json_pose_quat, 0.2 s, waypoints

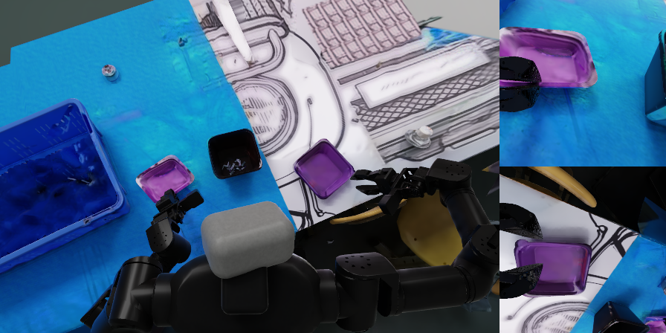R 357 -395 119, 22 52 -82, 64 56 53, 39. L 350 281 38, 57 11 -81, -69 -48 -55, 2. Camera 41 -13 1323, 31 0 -95, -2 -100 -1
{"right": {"position": [0.357, -0.395, 0.119], "rotation": [0.003, 0.363, 0.883, 0.298], "gripper": 0.039}, "left": {"position": [0.350, 0.281, 0.038], "rotation": [0.198, -0.829, 0.469, -0.232], "gripper": 0.002}}

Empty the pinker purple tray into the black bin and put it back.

{"right": {"rotation": [0.004, 0.363, 0.883, 0.298], "gripper": 0.040}, "left": {"position": [0.348, 0.281, 0.034], "rotation": [0.196, -0.830, 0.468, -0.230], "gripper": 0.000}}
